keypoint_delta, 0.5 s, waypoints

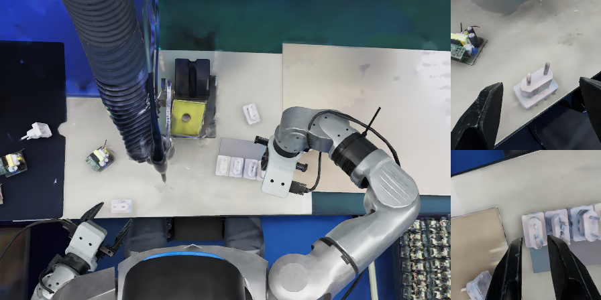R 152 788 44, -9 93 -35, -96 1 28, 19. L -161 815 -48, 46 51 72, 85 -1 -53, 59. Camera 857, 8 99 10, 100 -8 0

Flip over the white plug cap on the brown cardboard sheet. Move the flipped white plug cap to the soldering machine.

R565500530460497493472496518 L458491537538500421574498472
